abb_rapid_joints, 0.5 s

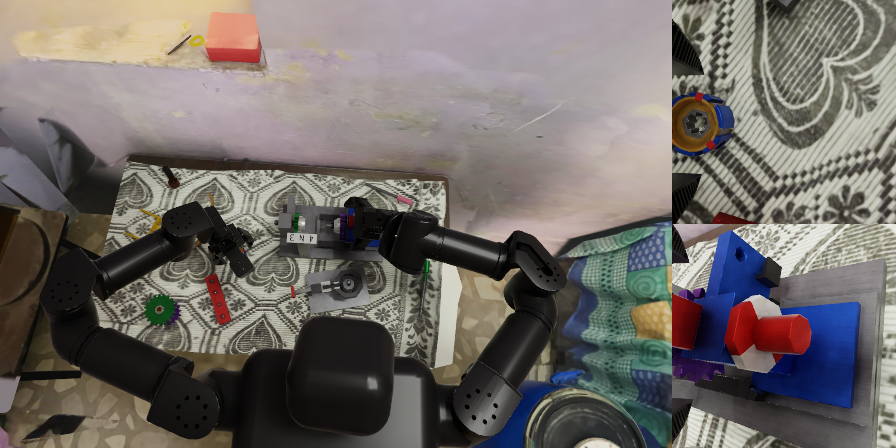R joints -78 -39 85 -117 139 -53 -23, 447 5 102, 22 51 -83, -97 -1 -26, 94. L joints -106 71 -129 -113 -12 -8 -63, 363 313 33, -1 0 -100, -63 78 0, 75. Camera 68 15 1243, 32 1 -95, 6 -100 1
T_ROB_R: MoveAbsJ [-77.9,-39.2,84.7,-116.5,139.4,-53.3,-23.1], vmax, fine, tool0;
T_ROB_R: g_MoveTo 94.4;
T_ROB_L: MoveAbsJ [-105.8,71.0,-128.8,-112.7,-12.4,-7.9,-62.7], vmax, fine, tool0;
T_ROB_L: g_MoveTo 74.9;

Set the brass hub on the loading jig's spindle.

T_ROB_R: MoveAbsJ [-78.8,-40.5,84.0,-118.3,138.4,-54.0,-23.8], vmax, fine, tool0;
T_ROB_L: MoveAbsJ [-105.0,70.4,-129.2,-112.2,-12.8,-7.6,-61.7], vmax, fine, tool0;
T_ROB_L: g_MoveTo 71.1;
